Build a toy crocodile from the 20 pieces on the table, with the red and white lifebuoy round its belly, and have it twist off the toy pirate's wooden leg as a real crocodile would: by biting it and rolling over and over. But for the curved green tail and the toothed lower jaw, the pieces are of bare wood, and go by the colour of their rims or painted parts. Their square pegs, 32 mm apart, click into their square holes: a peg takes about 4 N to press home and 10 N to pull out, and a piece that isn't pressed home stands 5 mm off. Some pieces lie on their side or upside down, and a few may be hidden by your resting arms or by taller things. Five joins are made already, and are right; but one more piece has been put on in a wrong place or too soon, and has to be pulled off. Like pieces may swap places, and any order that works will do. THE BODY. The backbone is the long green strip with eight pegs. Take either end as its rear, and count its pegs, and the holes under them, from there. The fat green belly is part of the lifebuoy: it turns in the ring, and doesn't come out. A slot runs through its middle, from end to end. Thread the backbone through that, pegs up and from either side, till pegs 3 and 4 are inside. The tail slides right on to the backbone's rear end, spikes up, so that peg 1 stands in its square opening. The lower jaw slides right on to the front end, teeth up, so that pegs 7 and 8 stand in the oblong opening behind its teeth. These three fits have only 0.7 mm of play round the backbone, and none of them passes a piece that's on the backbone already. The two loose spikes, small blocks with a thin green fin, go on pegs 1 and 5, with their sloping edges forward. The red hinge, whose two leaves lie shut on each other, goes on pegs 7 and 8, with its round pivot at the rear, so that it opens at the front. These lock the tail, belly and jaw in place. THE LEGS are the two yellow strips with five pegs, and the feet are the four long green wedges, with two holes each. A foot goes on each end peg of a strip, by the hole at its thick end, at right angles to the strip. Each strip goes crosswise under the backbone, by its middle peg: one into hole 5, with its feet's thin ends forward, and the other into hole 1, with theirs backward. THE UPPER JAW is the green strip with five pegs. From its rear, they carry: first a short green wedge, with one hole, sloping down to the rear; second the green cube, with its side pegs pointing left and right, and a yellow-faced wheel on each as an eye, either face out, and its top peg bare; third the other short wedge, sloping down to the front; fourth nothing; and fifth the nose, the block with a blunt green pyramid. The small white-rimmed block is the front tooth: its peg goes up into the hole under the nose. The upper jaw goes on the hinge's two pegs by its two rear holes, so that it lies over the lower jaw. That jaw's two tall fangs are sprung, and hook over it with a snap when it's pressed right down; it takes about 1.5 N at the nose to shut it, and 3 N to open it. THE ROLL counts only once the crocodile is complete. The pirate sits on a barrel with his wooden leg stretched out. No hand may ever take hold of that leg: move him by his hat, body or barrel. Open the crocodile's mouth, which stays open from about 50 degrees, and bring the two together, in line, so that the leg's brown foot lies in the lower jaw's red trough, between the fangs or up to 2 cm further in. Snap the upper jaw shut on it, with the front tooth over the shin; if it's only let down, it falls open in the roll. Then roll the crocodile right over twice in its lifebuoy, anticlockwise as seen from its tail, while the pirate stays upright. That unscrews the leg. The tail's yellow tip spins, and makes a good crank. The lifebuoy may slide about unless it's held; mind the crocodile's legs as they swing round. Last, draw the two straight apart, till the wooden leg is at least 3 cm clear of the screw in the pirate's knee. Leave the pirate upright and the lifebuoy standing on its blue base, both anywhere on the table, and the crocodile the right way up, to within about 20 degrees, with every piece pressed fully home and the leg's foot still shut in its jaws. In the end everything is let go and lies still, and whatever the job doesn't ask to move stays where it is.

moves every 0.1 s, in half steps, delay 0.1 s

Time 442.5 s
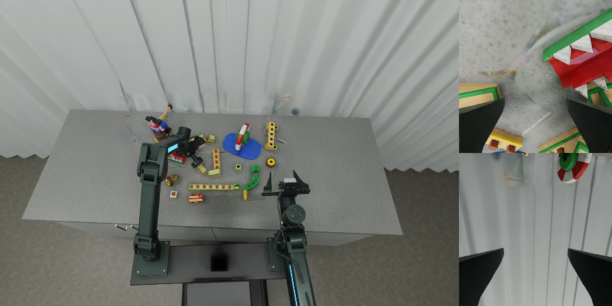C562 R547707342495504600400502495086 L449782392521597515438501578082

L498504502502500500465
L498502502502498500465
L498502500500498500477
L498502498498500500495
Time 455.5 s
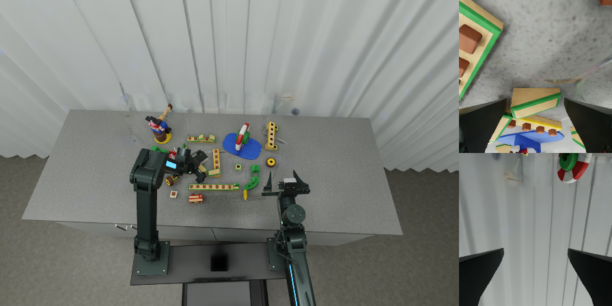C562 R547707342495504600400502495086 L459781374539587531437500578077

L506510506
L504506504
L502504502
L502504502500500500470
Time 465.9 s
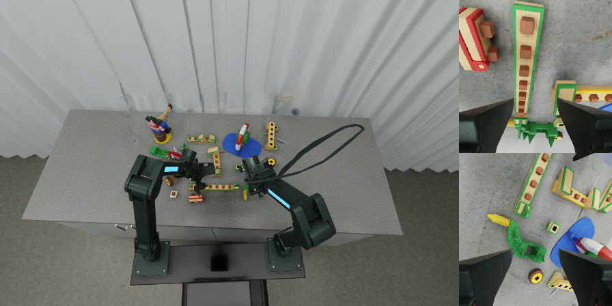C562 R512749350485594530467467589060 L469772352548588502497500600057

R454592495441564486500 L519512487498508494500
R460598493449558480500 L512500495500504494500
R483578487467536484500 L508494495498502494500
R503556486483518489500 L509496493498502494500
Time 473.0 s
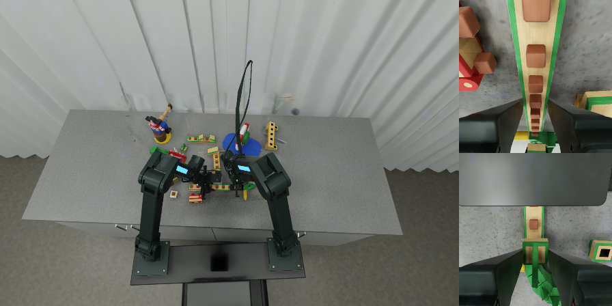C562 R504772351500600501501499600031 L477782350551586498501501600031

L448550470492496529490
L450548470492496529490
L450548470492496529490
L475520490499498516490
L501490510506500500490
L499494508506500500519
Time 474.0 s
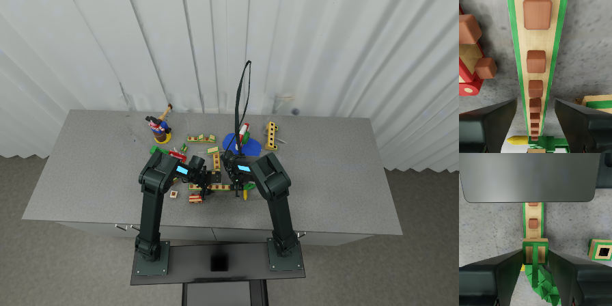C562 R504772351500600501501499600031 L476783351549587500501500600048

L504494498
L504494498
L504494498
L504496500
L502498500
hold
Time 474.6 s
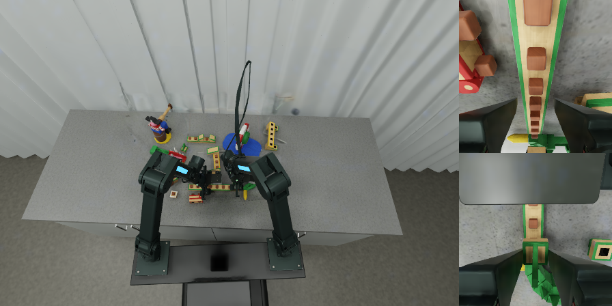C562 R504772351500600501501499600031 L476782350550587499501501600048

hold
hold
L494490500
R500502498 L488478501
L466452500502498502500
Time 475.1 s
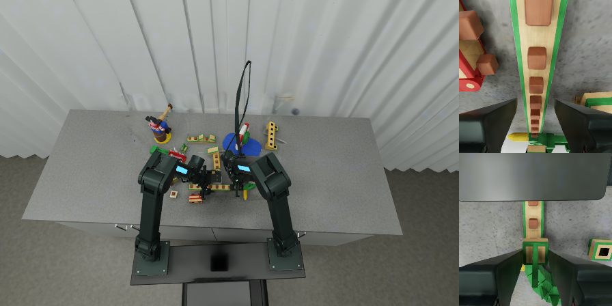C562 R504772351500600501501499600031 L476780351550587500500500600048

L448432496504496504500
L418422500507484511500
L398424501511476517500
R490490501 L379432503512466525500
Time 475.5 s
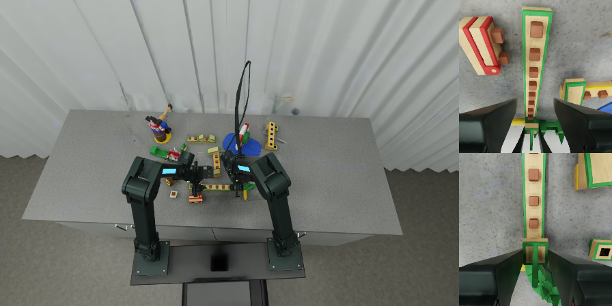C562 R504772351500600501501499600031 L465767351548588506493496600048

R482478501 L375438503512462529500
R442478500 L373442505510458531500
R408484497496502498490 L371442505510454531500
R388498494494502498490 L369442503510454531500
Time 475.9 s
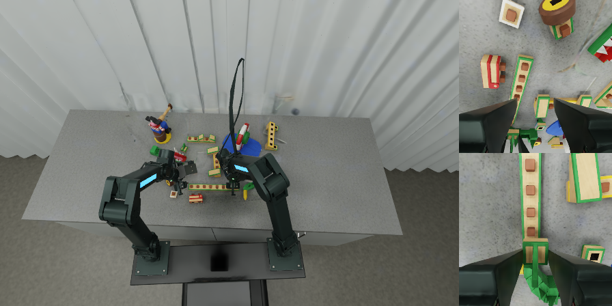C562 R493768352499600503501497600031 L440752353527593526468483593048

R393504488494504496490 L370442501508456531500
R412520492494504496490 L378446501504462526500
R424534492494504496490 L383446504502468524500
R464536493494504496490 L415460504503480516500
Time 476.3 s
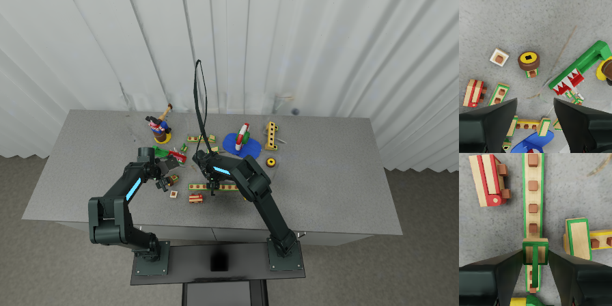C562 R474770352500600501501499600031 L418742354505594534449473582048

R492530493 L444474502501488512500
R504518496 L474488500500496506500
R502510498 L486492503
R502506498 L494496502
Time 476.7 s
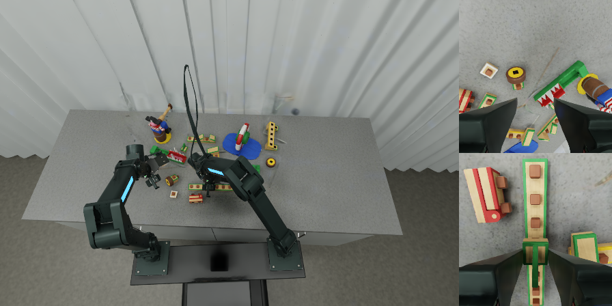C562 R473774351502600500503500600031 L411739353500594534446472579048

R502506500 L494496504
R502506500 L494496504
R502506498 L496496504
R502506498 L496496504
L498498504
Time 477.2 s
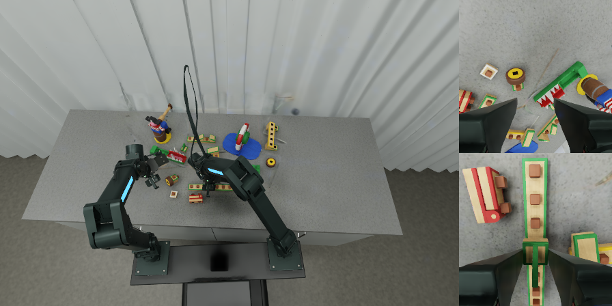C562 R473774351502600499503500600031 L411739354499594534446471579048

hold
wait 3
R500502498
R502504498502500502490
R500504498
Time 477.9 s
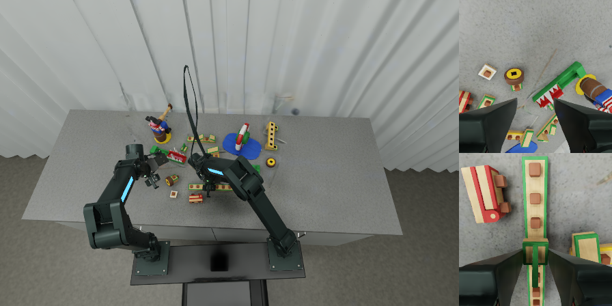C562 R473775351502600499503501600031 L411738354499594534446471579048

R498502500
R496498504
hold
R500500500
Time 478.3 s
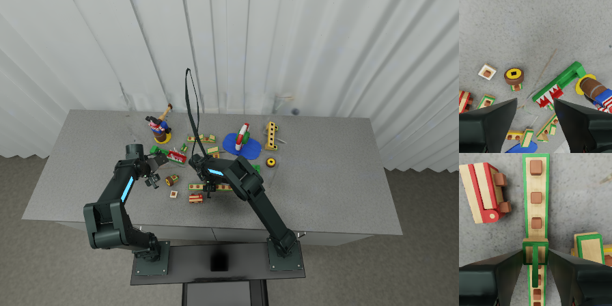C562 R473776350501600500503500600031 L411738354499594534446471579048

R500502500
R498504500
R498504502
R498504500
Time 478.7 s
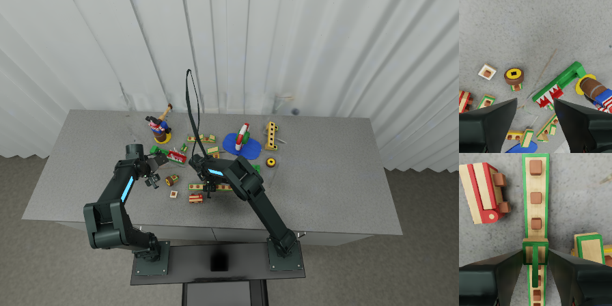C562 R473776351501600500503500600031 L411738354499594534446471579048

hold
hold
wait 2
R502506496
R504512494
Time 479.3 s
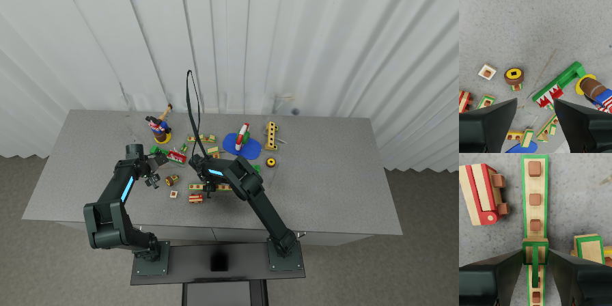C562 R473777351501600500503500600031 L411738354499594534446471579048

R504516494
R502516496500500498490
R504518494
R509520491498498496490
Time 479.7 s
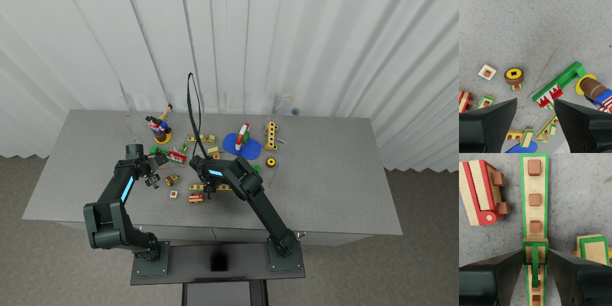C562 R473778350501600501503499600031 L411738354499594534446471579048

R511522489496500496490
R509520489496500496490
R509516489
R509516489
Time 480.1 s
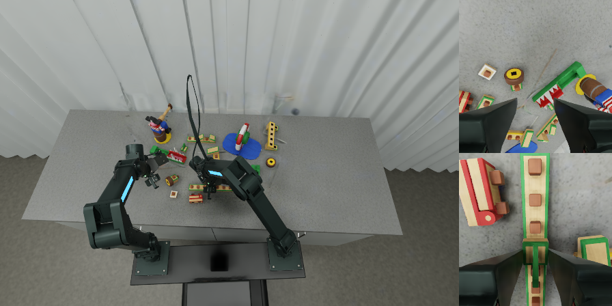C562 R473779350501600501502499600031 L411738354499594534446471579048

R509516491
R509518489
R509516489
R509516491
R509518489
R504506496498500498490
R500496504502500500490
R500498502502500500519
R500500502502500500519
R500500502500500500515
R500498502
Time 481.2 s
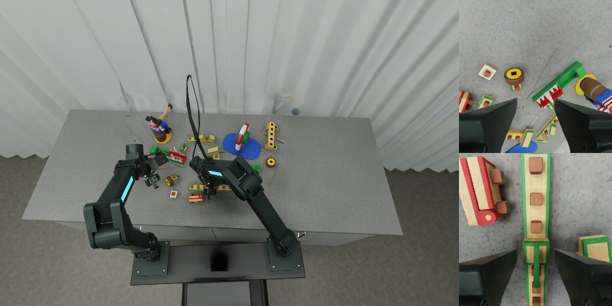C562 R473779350501600501502499600048 L411738354499594534446471579048

hold
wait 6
R500486500
R500472500
R498446500502478502500
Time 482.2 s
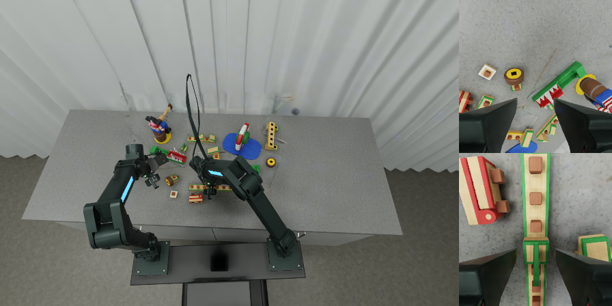C562 R474777350502600501502499600049 L411738354499594534446471579048

R496428500502456504500
R496434500502424506500
R496448496500402506500
R498460496500388506500
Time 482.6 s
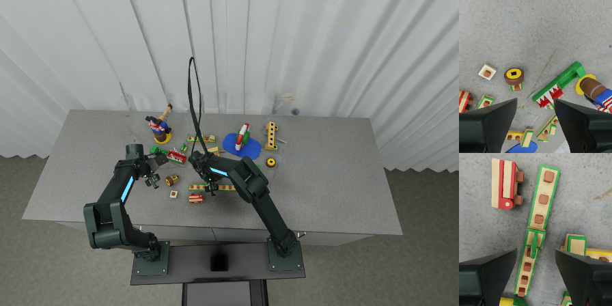C562 R473766350498600502465498594049 L411738354499594534446471579048

R500462496503382508500
R500462500505378510500
R500464500507376511500
R510472501511376511505
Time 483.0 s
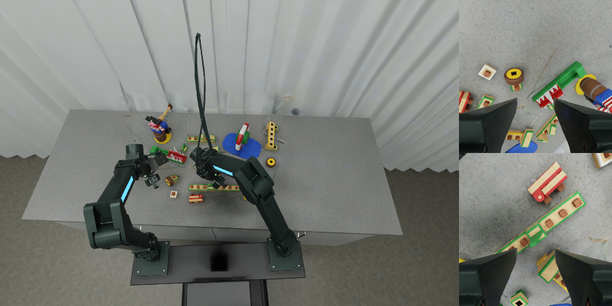C562 R474759349493600500412494547049 L411738354499594534446471579048

R518480499513376513505
R520494501515376513500
R516506505519376515500
R510516505521374516500
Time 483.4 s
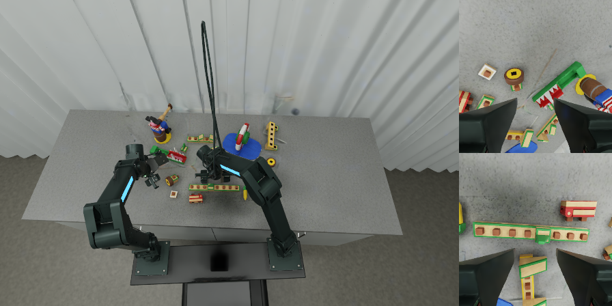C562 R481758348488599498404488474054 L411738354499594534446471579048

R505522508523374518500
R495528508525376518500 L513510513498504506500
R491530509527376518500 L524522526493510510500
R483536509529382518500 L549544550484524521508
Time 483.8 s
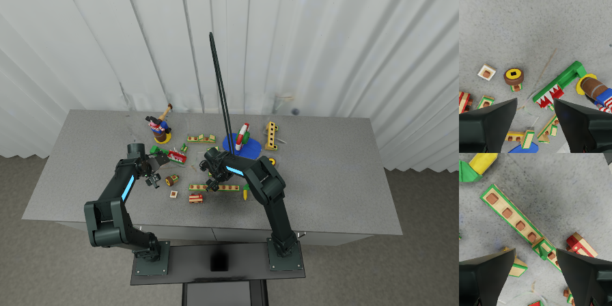C562 R484764348483598498449489414054 L413740356497595532450471582048

R479542507527390516500 L563558567478536532508
R475542506517428513500 L575568572471550546510
R473538506509464511500 L569568569468556554506
R478522504503488510500 L563568565468560556509
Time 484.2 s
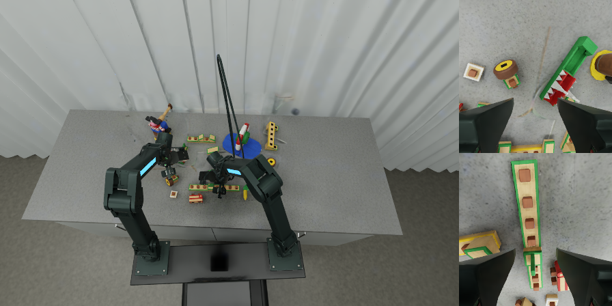C562 R483772349479598498495497400054 L427752371481596521483476596061

R482506503501496508500 L560566561468560556506
R484496501501498508500 L552566556470554550500
R486496501502498506500 L544568553475548544500
R486496501502498506500 L517562535482532531500
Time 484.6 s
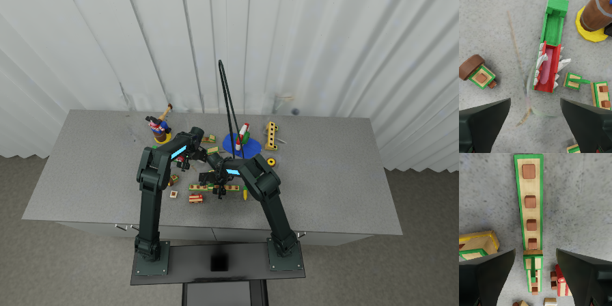C562 R483774349479598498496498400054 L440764385460590517522491597066

R486496503502498506500 L497554518486520521500
R488496501500498506500 L484536505491508513500
R492498501 L482526501493504508500
R496500502 L488514497
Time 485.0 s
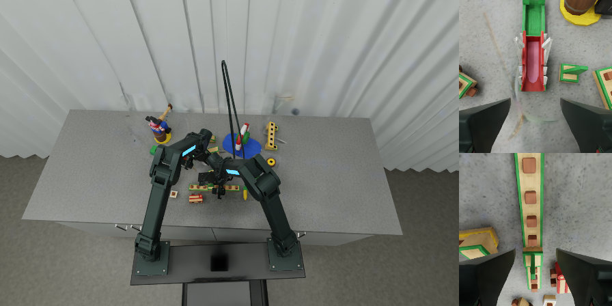C562 R481773349476597498497498400054 L440772388454587517531498595066

R498500500 L490508495
L494506494
L494506494
L494506494
L494506494
L494506494
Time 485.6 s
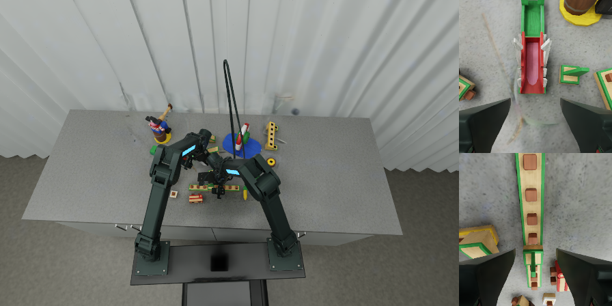C562 R481773349476597498497498400054 L439772389453587517531499595066

L496504496
L498502498
hold
hold
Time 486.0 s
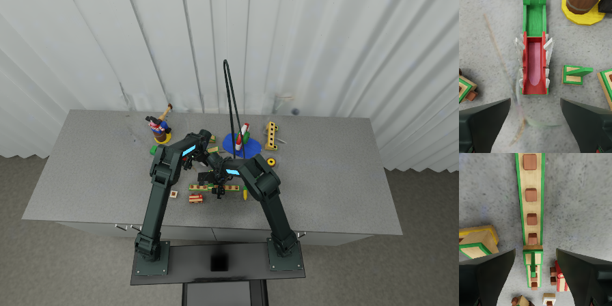C562 R481773349476597498497498400054 L438773388453587516531500595066

hold
R496510500 L494510502
R492520501 L490520501
R490528501 L486526505
R492526503 L488526505
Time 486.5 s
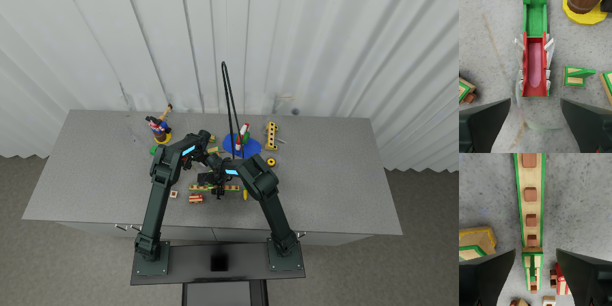C562 R480776349476597498498497400054 L437775388453587515531500595066

R492522503 L490522505
R494516504 L492518503
R494514502 L494516502
R496514502 L494516502
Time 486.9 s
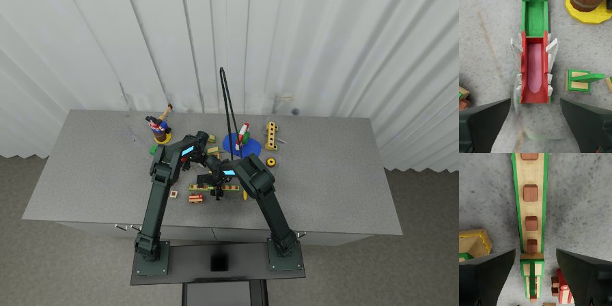C562 R479780349476597498498497400054 L435779389453587515531500595066

R496516502 L494516502
R496512504 L494514502
R498508502 L496510502
R498504502 L500508500
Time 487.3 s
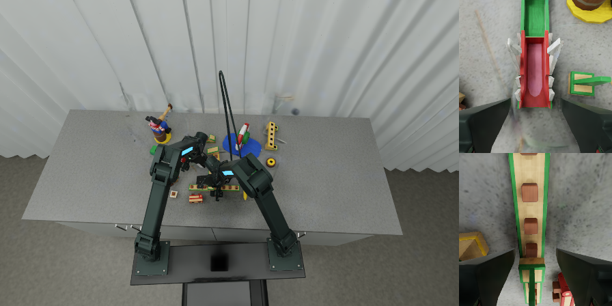C562 R478782349476597498498497400054 L434781390452587515531500595066

R500502502502502500461 L500506500500500498460
R500502500502502500461 L502504500500500498460
R502502502502502500475 L502502500500500498472
R502502500500500500485 L502502498500500498484
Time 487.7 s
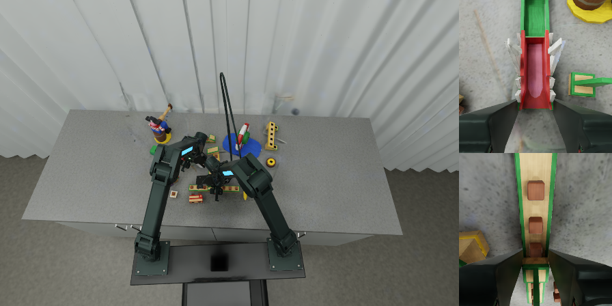C562 R477782349475597499498498400031 L433781390452587516531500595042

R502502500500500500485 L502502498500500498484
R502500500500500500485 L502502498500500498484
hold
hold
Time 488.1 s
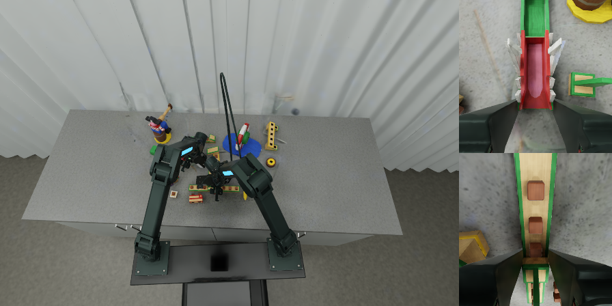C562 R477782349475597499498498400031 L433781390453587516531500595042

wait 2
R502492500
R502482500
R510454501496502500490
R514428505496506500490
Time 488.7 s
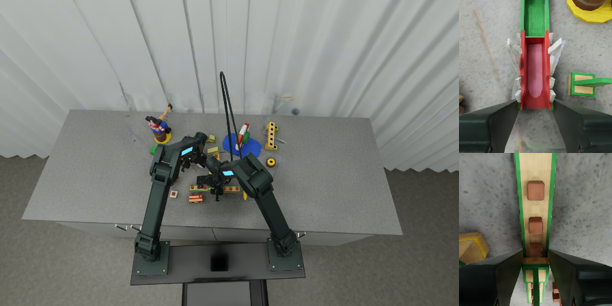C562 R479781349476597498498497400031 L433781390453587516531500595042

R533416512490510499490
R551420512484514499490
R575422512478516496490
R581422510478516496490
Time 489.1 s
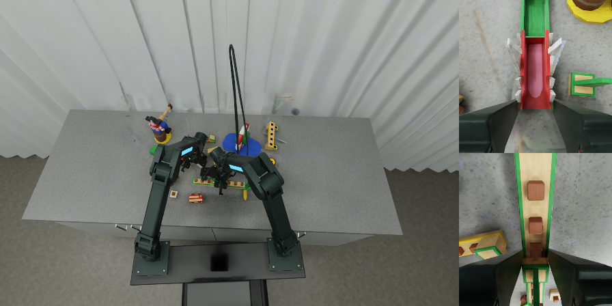C562 R488766352477597493487490401031 L433781390453587516531500595042

R560438506484510499490 L500492500
R538456501490504499490 L500484498
R512476495494500502490 L498440496505476490490
R500484496 L496400496509452483490
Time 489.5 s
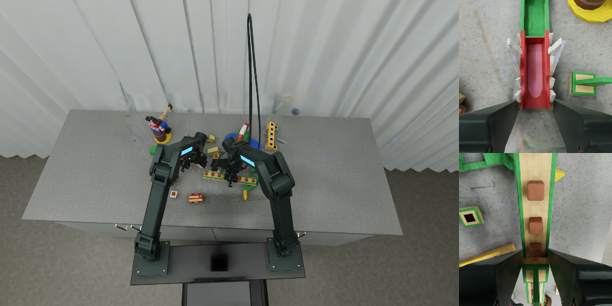C562 R497759353478597487481483403031 L434780389454588514530500595042

R496490500 L488376497516422475490
R494490502 L482378495516402473490
R494490502 L481396483512392475490
R496492502 L482406477508388477490
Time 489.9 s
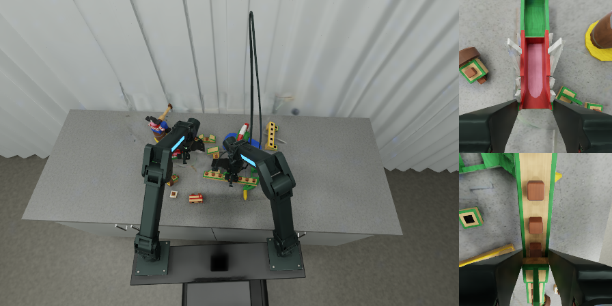C562 R497757353478596486482482403031 L433759388469595500473492596042

R498496500 L480414472503388480490
L474418472501386482490
L466430465497386486490
L461440459493386487490
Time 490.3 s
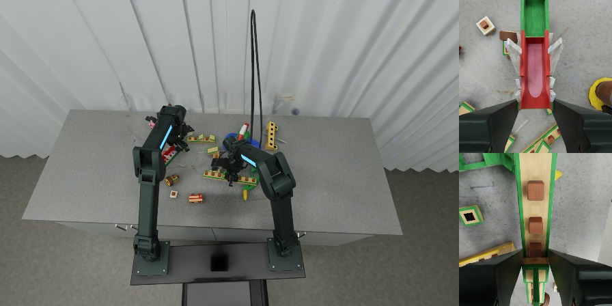C562 R497757353477596486482482403031 L430746384486598487422497563042

L457450455489386489490
L453454456487386491490
L449474454482386493490
L447492450478388494490
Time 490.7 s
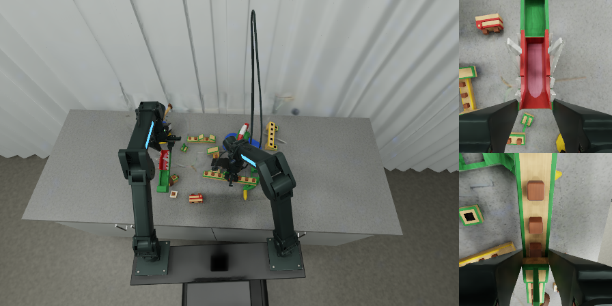C562 R497757353477596486482482403031 L422738375511596476401508487042

L453520458474390496490
L462542469472390496490
L475566482468392496490
L483578491464394495490
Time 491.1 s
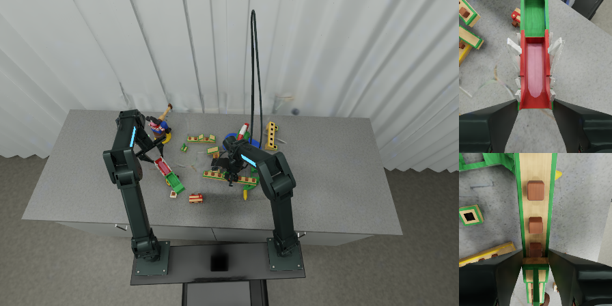C562 R497757353477596486482482403031 L415745368534590473433503426042

L500588494462402495490
L513592491462410495490
L523554494476444498490
L524518498490474503490
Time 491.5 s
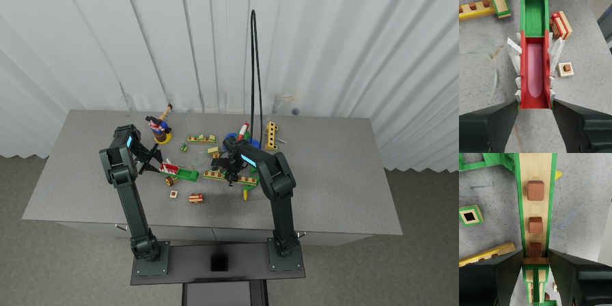C562 R497757353477596486482482403031 L417762366552582477480485403042

L516494503498494504490
L506490504
L496494502
L494494500
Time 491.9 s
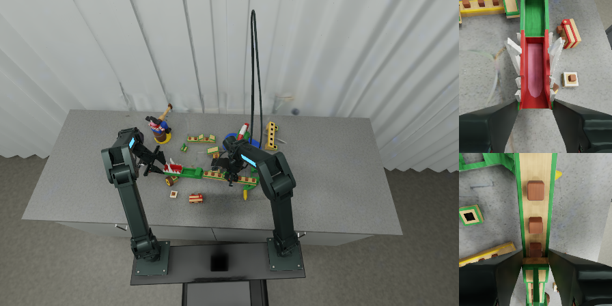C562 R497757353477596486482482403031 L419761366552583478482485403042

L494494500
L496496500
L496496498
L496498496
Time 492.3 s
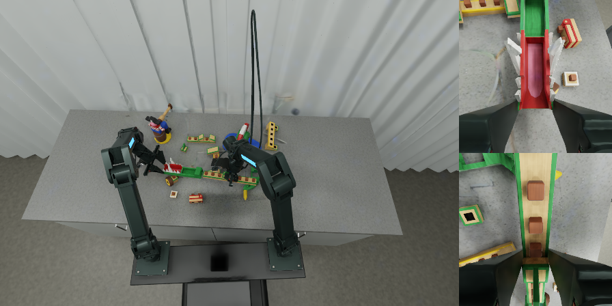C562 R497757353477596486482482403031 L419761366552583478483485403042

hold
hold
hold
hold
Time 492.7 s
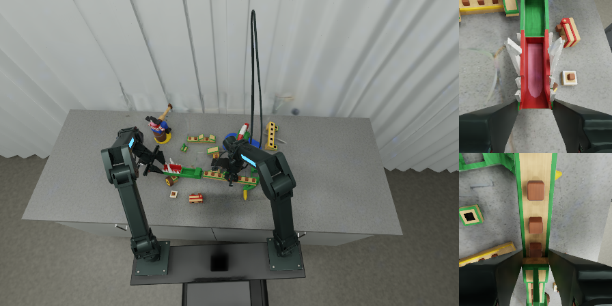C562 R497757353477596486482482403031 L419761366551583477483484403042

hold
L502502504498502498490
L505504510496504496490
L506506506
L506506498
L504502498
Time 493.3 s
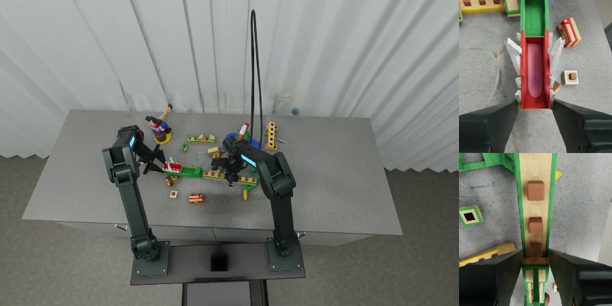C562 R497757353477596486482482403031 L419761367551583476482483403042

L504502500
L504504500
L504504500
L504502500
hold
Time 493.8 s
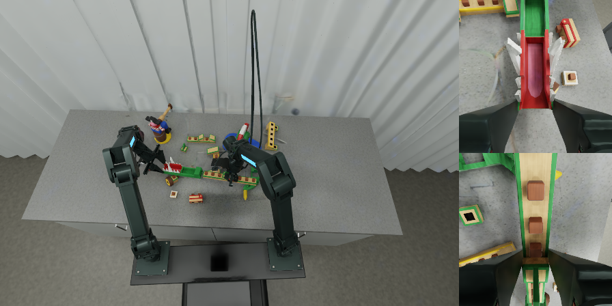C562 R497757353477596486482482403031 L419761367551582475481483403042

hold
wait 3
L504500500
L506502498
L506502498
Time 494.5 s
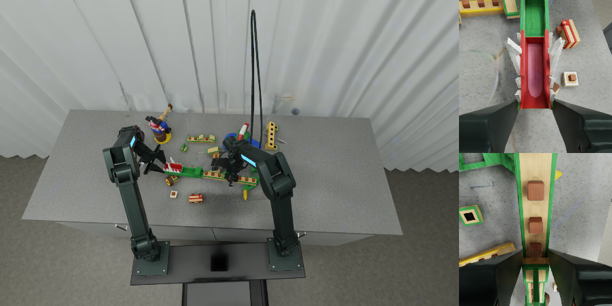C562 R497757353477596486482482403031 L420761367552582475481483403042

L504500498
L504498500
hold
L504498502
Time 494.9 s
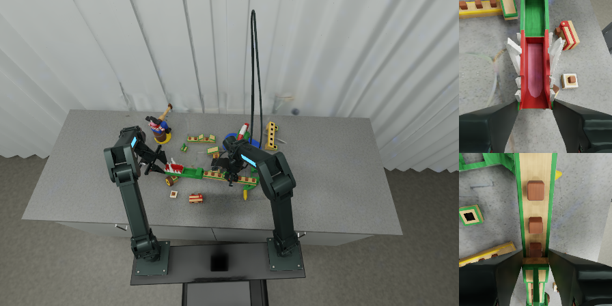C562 R497757353477596486482482403031 L421762367552582474480482404042

L504498500
L508496501
L512494499
L510496501
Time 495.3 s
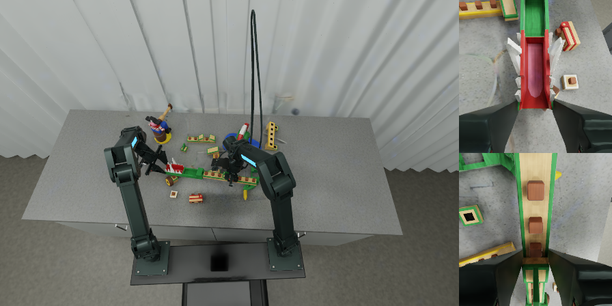C562 R497757353477596486482482403031 L422762366552582475480483404042

L504496500
hold
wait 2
L506498498
L510498497
